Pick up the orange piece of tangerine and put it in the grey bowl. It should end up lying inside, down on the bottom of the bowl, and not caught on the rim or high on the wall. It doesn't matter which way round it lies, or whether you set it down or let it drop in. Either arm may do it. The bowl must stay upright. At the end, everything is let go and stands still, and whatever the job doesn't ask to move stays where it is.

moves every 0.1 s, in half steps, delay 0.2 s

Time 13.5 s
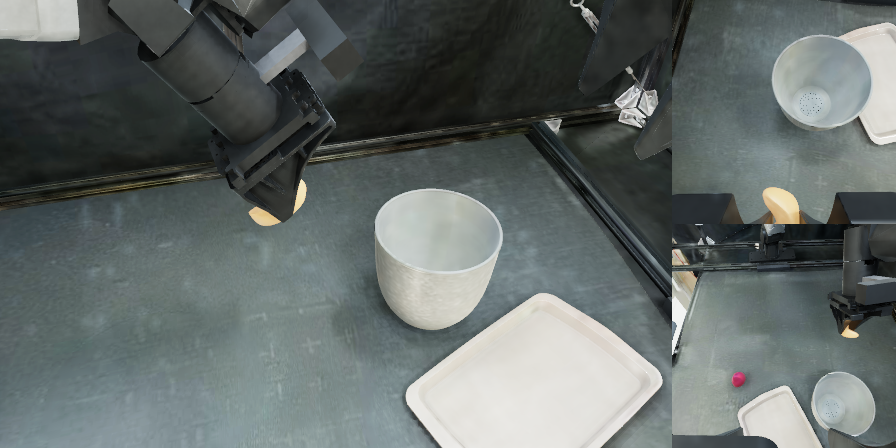C541 R545557342422562488483499599073 L492597368556580523533503406021

R514516501500500490500 L587472489504506468500
R512516501502500490500 L581470487503506470500
R512516501502500490500 L567466486504506474500
R510514502502500490500 L559468486504506476500
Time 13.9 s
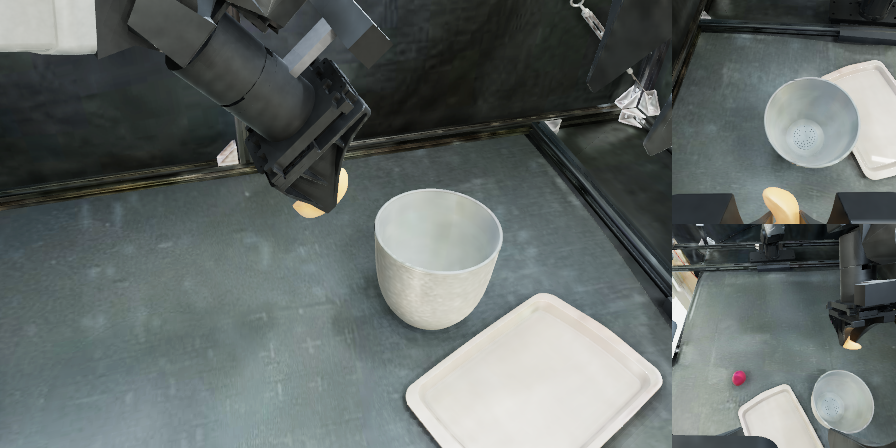C541 R546557342422562488483499599073 L500596368563574525534503406021

R506510501501500494500 L553474484501506478500
R502506500 L549480485501506480500
L543488484500506484500
L538496481500508485500
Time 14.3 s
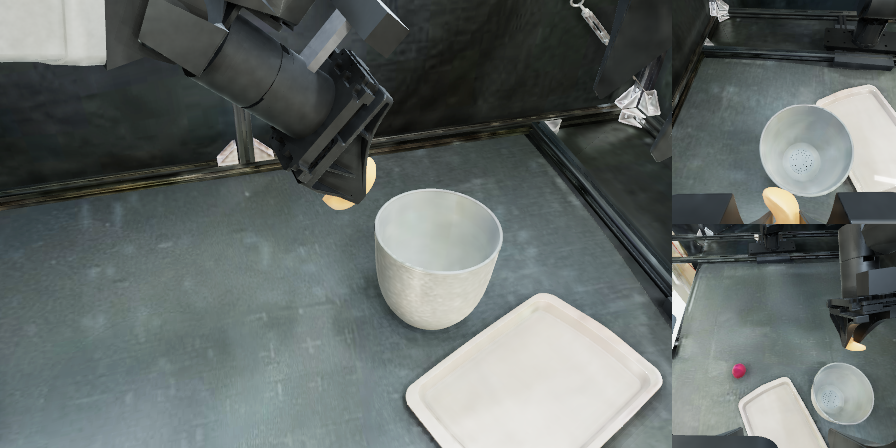C541 R548559343425565488483499599073 L506594369569567527534503406021

L536502478499508487500
L535502476499508489500
L531498477498508491500
L524496477496508493500
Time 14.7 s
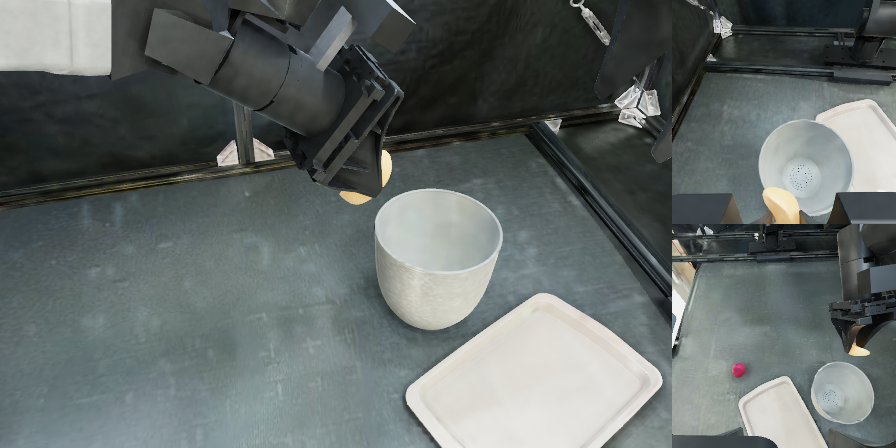C541 R548559343425565488483499599073 L510593369573562529535503406021

L518496478495508495500
L516498477495506495500
L514498477495508497500
L514500477495508497500
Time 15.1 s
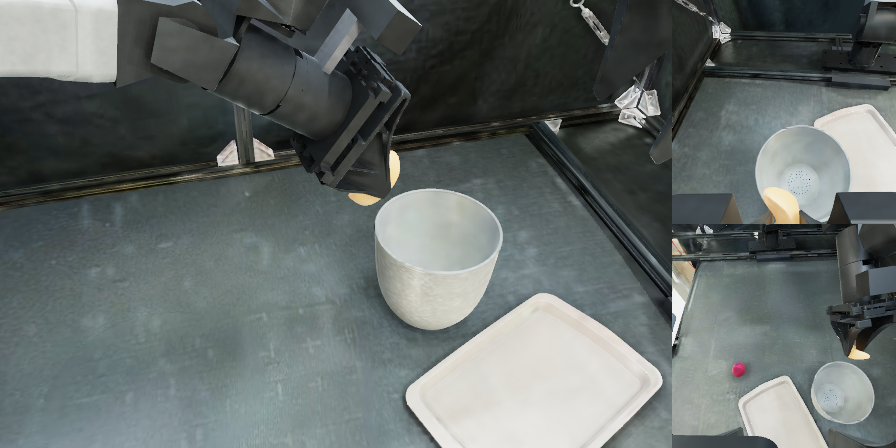C541 R548559343425565488483499599073 L512593369574561529534503406021

L512500478497508497500
L510500484499506498500
L506498491
hold
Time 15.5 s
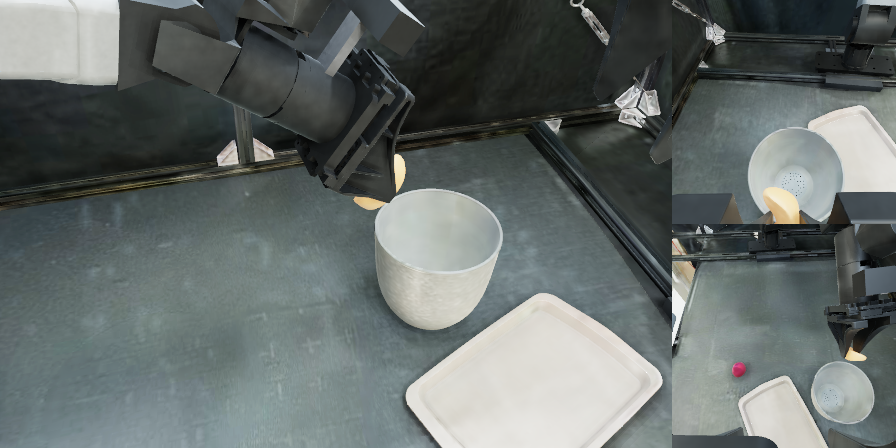C541 R548559343425565488483499599073 L513593367575560527532501405021

hold
L497502503
L497502503
L497502503
hold
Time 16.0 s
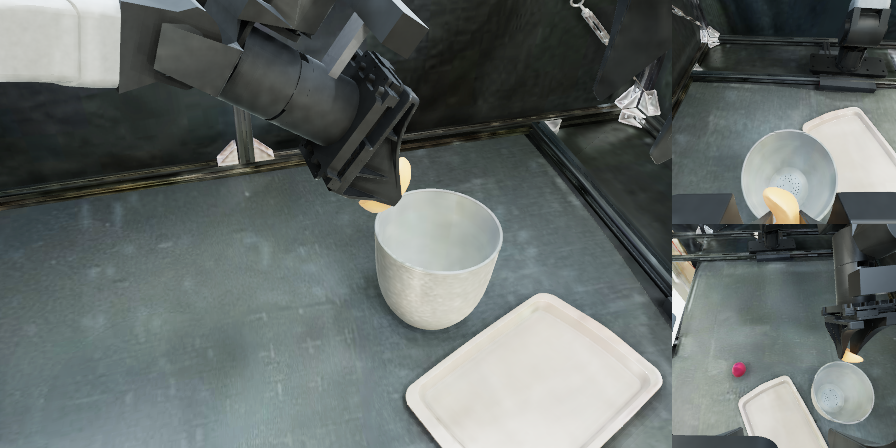C541 R548559343425565488483499599073 L514593366576560525531501405021

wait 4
L519502505
L539506508
L562516515
L569518513
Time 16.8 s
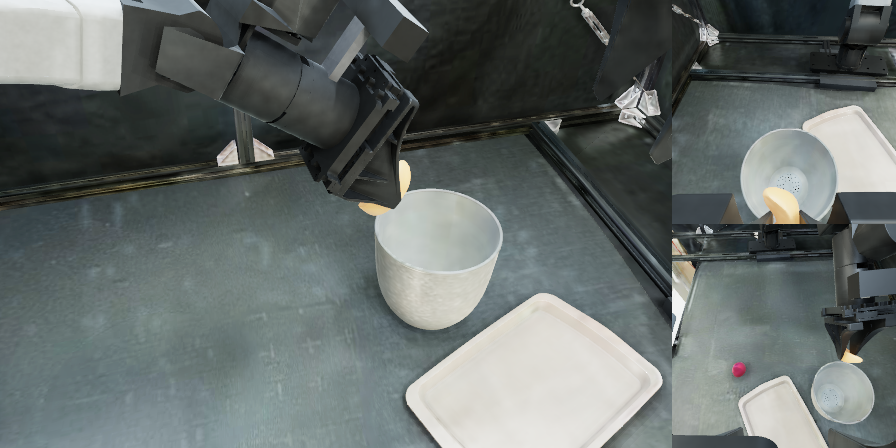C541 R548559343425565488483499599073 L515594366576560525531501405021

L551510502
L533514498
L519514497497496503500
L516516502497496503500
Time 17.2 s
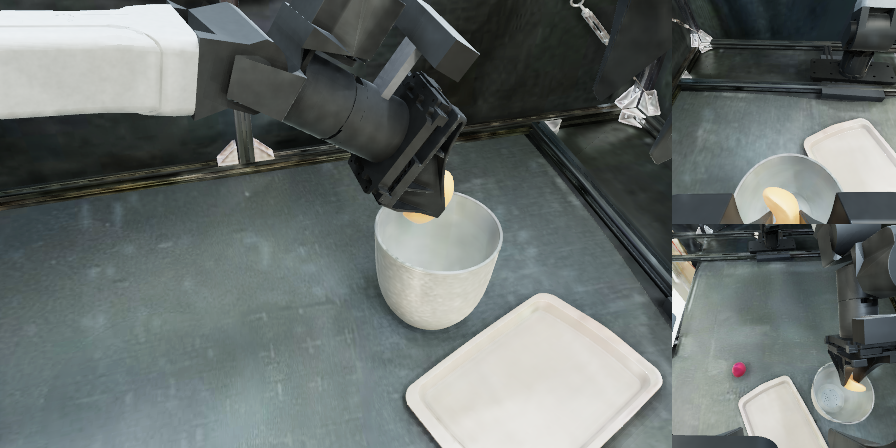C541 R548559343425565488483499599073 L526600369578558524529501404021

L516516504499496504500
L514512501
L508508500
L503504497
